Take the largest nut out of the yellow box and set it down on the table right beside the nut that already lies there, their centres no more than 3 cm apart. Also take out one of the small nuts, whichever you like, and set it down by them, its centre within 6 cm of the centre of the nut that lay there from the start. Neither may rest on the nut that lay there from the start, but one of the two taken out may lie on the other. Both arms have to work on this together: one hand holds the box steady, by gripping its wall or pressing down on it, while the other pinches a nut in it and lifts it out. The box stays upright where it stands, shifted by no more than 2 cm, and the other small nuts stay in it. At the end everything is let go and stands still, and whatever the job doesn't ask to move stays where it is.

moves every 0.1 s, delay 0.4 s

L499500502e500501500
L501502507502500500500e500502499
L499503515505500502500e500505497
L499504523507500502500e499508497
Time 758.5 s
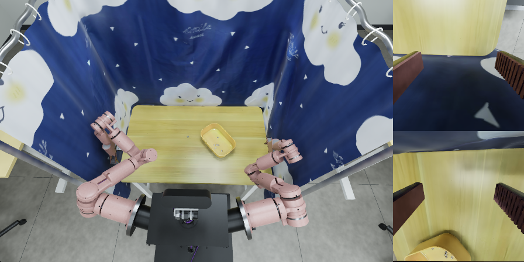C561 R607800377503595530497530405081e574773336 L380791365498600497502497400081e426748347

L500505529508500502500e498509497
L502505535509501502500e498511496
L507505540511501501500e497513495
L512504544512501499500e496515494
L520504546513502497500e496516493
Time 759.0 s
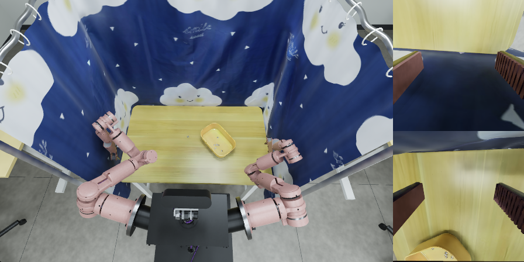C561 R607800377503595530497530405081e574773336 L378792375494600508503508400081e425752346

L530504546513503495500e496518491
L540505544512504493500e496518490
L549505539511504490500e496518489
L559506532509504487500e496518489
L568506523506505485500e496518488
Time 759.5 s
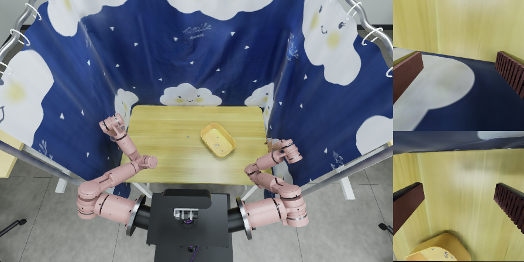C561 R607800377503595530497530405081e574773336 L387794400498595531503531405081e422760343

L576507513503507483500e495518487
L581507502501507481500e496517487
L583506491498507480500e497516486
L581506480494507480500e497514487
L580503470491507481500e497513487
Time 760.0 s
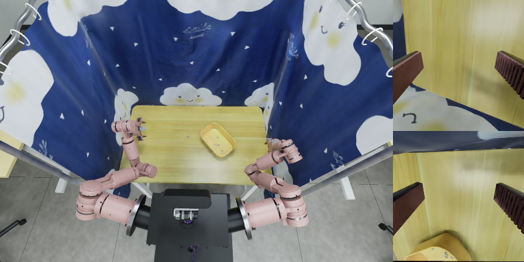C561 R607800377503595530497530405081e574773336 L421797416525586544506544411081e419769337

L574501464489506482500e497512487
L566499459488506483500e498511487
L558497457488506484500e498510488
L549496458488506486500e498509489
L540495462488505489500e499506491
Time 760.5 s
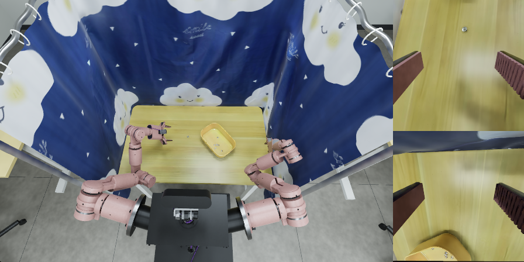C561 R607800377503595530497530405081e574773336 L465799404560575529511529405081e417777330

L531494468490504491500e500505493
L521495476493503494500e500503494
L512497486496502497500e501502497
L505497495e501500499
L502497499
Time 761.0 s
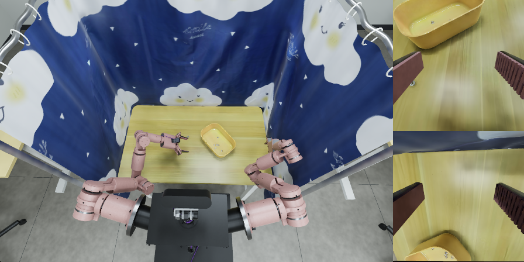C561 R607800377503595530497530405081e574773336 L489798383578563507506504400081e415782325

L501498499
L501498499
L501498500
hold
hold
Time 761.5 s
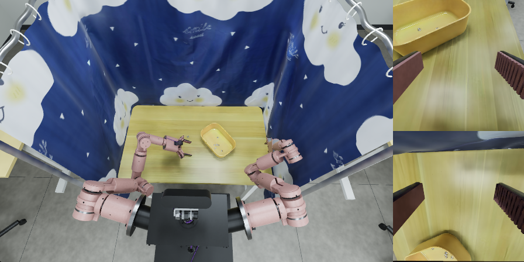C561 R607800377503595530497530405081e574773336 L492797379579561504505500400081e415783324

hold
L503500501e500500500
L511501504499498501500e500499502
L522502506499497502500e501498505
L531504507500496502500e501497507
L538507508500495503500e501496509
L543510505501495504500e501494511
L545511502503496503500e502493511
L547513498504497502500e502493511
L546514495505497502500e503492511
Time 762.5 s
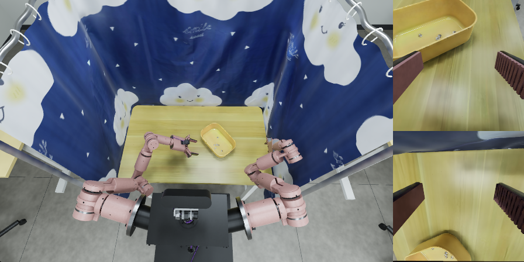C561 R607800377503595530497530405081e574773336 L506799382577563508512498401081e416781327

L542515491506498501500e503493509
L537515487506500500500e503494508
L531514485506501500500e503494507
L526513485505502500500e503495505
L518510487503502500500e503496504
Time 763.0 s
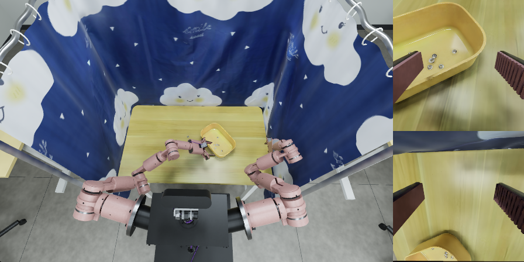C561 R607800377503595530497530405081e574773336 L531805381575564519520506402081e417777332

L509506492502501500500e501498502
L503502497e499500501
hold
hold
hold
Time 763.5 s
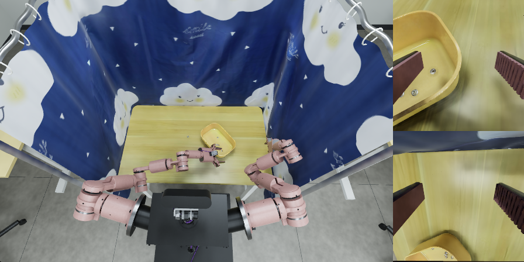C561 R607800377503595530497530405081e574773336 L542811374576562522518513402081e419775335

hold
R500500500500500500460 L500499501500500500460
R500500500500500500460 L500499501500500500460
R500500500500500500460 L500499502500500500460
R500500500500500500470e490494501 L501499502500500500460
R500500500500500500485e490494501 L501499501500500500463e503502495
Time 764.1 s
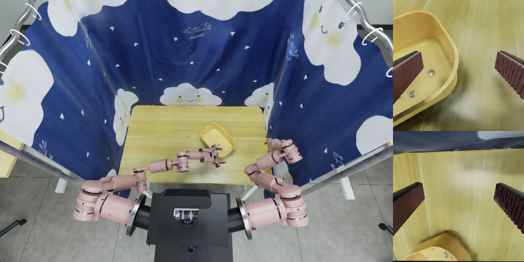C561 R607800377503595530497530405070e573773336 L543811374576562522518514403071e419775335

R498500500500500500495 L500499500500501500476e502503495
L500500500500500499491
L500500500500500500491
L500500499500500500491
hold
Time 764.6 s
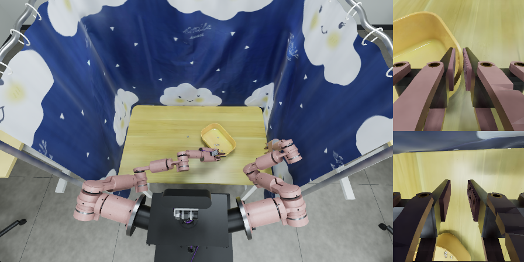C561 R607800377503596529497530405022e571772336 L543811375576562522517514403009e419775335

hold
hold
hold
R500500501500499500500e500500501
R498500502500495499500e500500500
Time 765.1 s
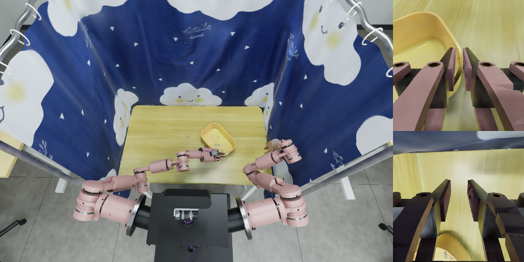C561 R607800377503596529497529404022e571772336 L543811375576561523518514403009e420775334

R495501505501490498500e499501498
R493502507502485497500e498502497
R491502508502481496500e497502496
R488503510503478496500e496502496
R485503512503475495500e495502495
R482502514504472494500e495502495
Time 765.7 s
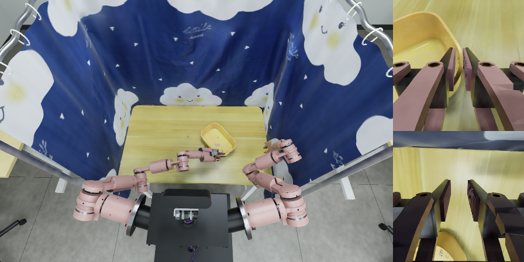C561 R605800379502595531512531406022e570772336 L543811375576561523518514403009e419775334

R480502514505470494500e495503494
R478502514506469494500e495503493
R476502514507468493500e494503493
R474502513508468493500e493503492
R472501513509468493500e494503492
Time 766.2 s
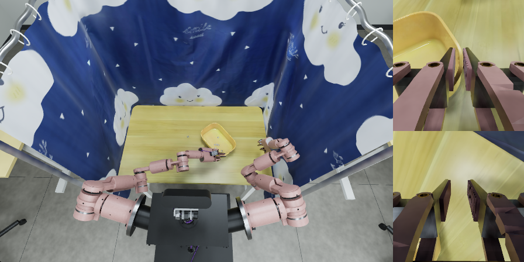C561 R597802386495593537560533427022e568774333 L543811375576561523518514403009e419775334

R470499513509468493500e494502493
R470499511510469494500e494502494
R471498510511470494500e494502493
R471498508511472494500e495502493
R472497507511474495500e495502493
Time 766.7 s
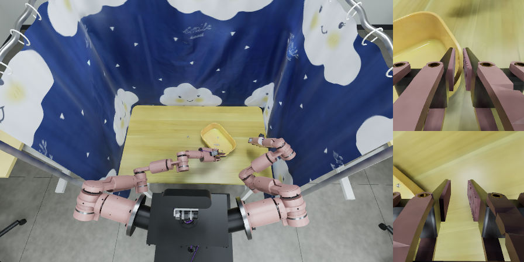C561 R583802395482588544594528483022e565775329 L543811375576561523518514403009e419775334

R473496506511476495500e495501494
R475496506511479495500e495501494
R478496504510482496500e496501495
R482496503508485497500e497501496
R486497502507488498500e498500498
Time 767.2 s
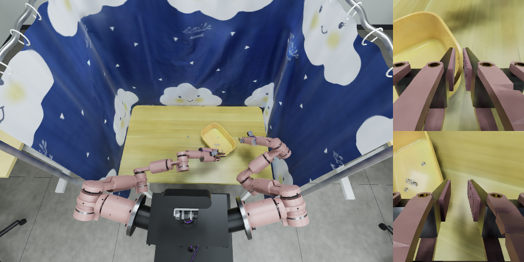C561 R567800400467581549591514539022e562776326 L543811375576561523518514403009e419775334

R489498501505492499500e498500498
R494499501502495499500e499500499
Re500500501
hold
hold
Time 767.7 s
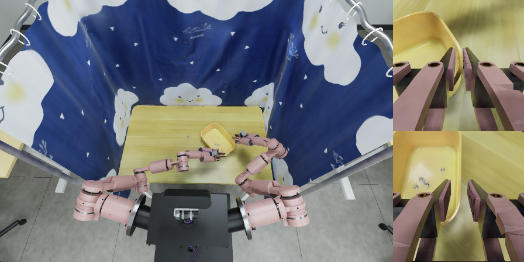C561 R558798402458575551578501562022e560776324 L543811375576561523518514403009e419775334

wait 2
R495501501500498500500e499500499
R483507503499493499500e500499501
R470514504498487498500e502498503
R461520503496482496500e503497506
R458526499495480494500e504496507
R460530494495479492500e504497506
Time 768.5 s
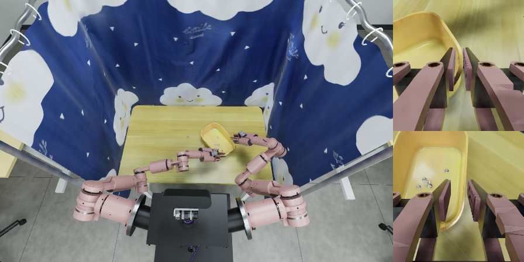C561 R554800403456576548574501568022e560776324 L543811375576561523518514403009e419775334

R469531490495481491500e505497506
R478526490496485492500e504498504
R488516493498491495500e502499502
R496507497499497498500e500500500
hold
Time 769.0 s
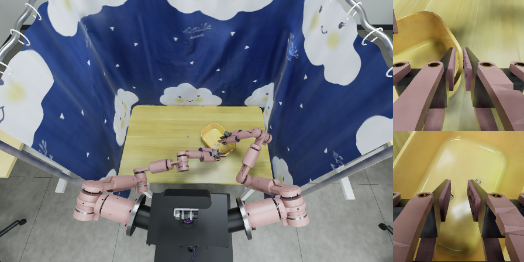C561 R533814402452585523545501589022e562774327 L543811375576561523518514403009e419775334

hold
hold
hold
R501502500
R503505500
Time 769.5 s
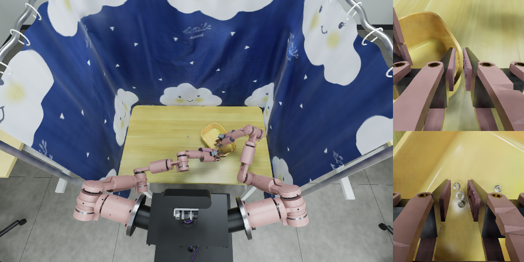C561 R531819400455587518537501593022e563774328 L543811375576561523518514403009e419775334

R502504500
R501504500
R501505500
R500503500
R500503500
R500503500
R500503499
R500502500
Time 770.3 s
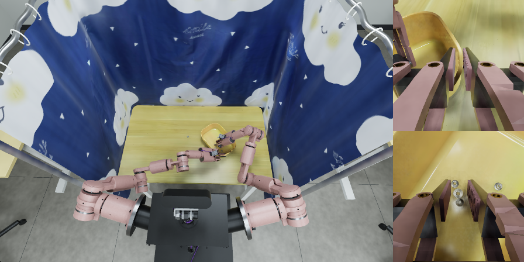C561 R531821400455587518537500593022e563775327 L543811375576561523518514403009e419775334

R500501500500500500479
R500500500500500500479
R500500500500500500489
R500500500500500500489
R500500500500500500489
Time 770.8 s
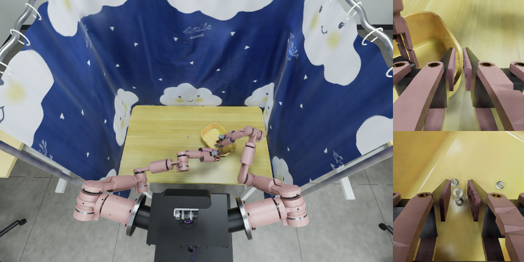C561 R531822400455587518537500593012e563775327 L543811375576561523518514403009e419775334

R500497500
R500495500
R500493500
R500490500
R500494501
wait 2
